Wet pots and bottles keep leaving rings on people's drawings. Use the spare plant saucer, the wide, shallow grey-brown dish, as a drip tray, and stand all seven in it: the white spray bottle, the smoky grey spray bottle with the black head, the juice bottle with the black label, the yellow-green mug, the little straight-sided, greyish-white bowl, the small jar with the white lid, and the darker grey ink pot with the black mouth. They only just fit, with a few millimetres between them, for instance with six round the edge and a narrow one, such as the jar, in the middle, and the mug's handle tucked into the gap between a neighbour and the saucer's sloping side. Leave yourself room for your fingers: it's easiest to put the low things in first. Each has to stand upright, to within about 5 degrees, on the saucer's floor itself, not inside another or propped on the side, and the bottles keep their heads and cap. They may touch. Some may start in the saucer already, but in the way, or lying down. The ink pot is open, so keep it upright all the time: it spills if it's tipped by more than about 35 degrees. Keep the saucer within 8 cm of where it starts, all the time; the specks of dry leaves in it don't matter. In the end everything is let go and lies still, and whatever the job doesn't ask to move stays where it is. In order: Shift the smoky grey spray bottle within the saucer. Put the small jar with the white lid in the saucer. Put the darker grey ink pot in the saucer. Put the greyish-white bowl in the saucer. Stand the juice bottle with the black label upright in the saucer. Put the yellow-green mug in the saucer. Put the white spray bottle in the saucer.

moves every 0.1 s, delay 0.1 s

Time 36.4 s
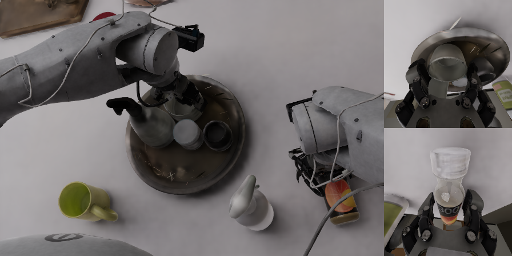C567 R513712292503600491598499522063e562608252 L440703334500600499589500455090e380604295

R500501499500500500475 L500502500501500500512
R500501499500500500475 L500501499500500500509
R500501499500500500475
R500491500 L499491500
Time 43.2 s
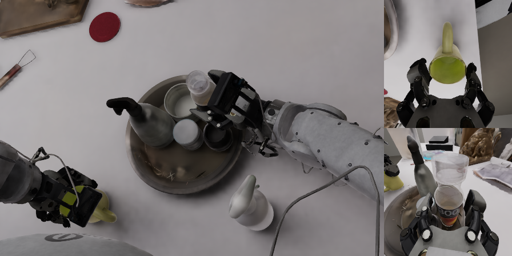C567 R451684331411508545545500589078e548631254 L385695277514599491455499411086e316587257

R500502499 L511465507502502499490
R500502499 L510472507502503499490
R508501495 L516476509502503499490
R516500492 L522475511501504500490
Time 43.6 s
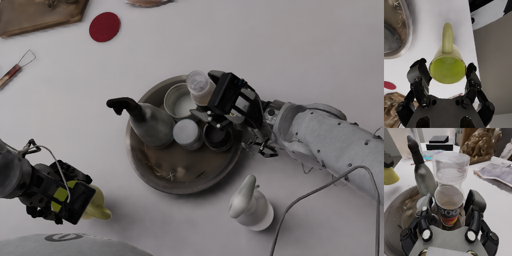C567 R451684330411508544545500590078e548631253 L388685278514599491453499412086e315584255

R514501494 L519482510502504499490
R518500491500498500522e509498489 L520488511502504499490
R525498486500496500522e513495486 L526490511501504500490
R532498487500496500514 L532492515502505500490
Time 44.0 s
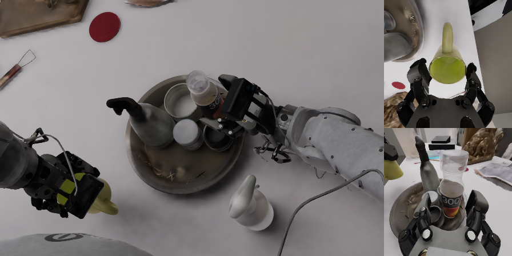C567 R458684326410508542542500591091e552629250 L396679281514599490449499414086e319583263

R530497485501495500500 L531496515501505499490
R530498484501494500500 L531499514501505499490
R530499482500494500500 L532500514501504500490e529496531
R528500482500494499500 L532500512500505500490e530497528
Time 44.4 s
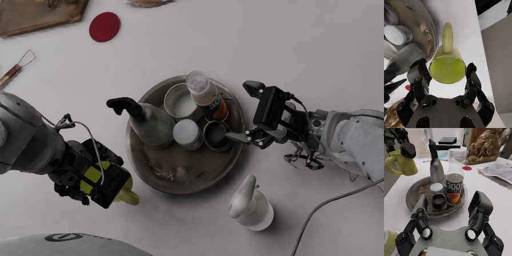C567 R469683318406507534534500594099e557625246 L408678286514599490443499417086e329582276

R527500481500494499500 L530499513501505500490
R527499480500494500500 L528499512501505499490
R526499478500494500500 L526499510501505499490
R523500476500494500500 L523499509500504499490
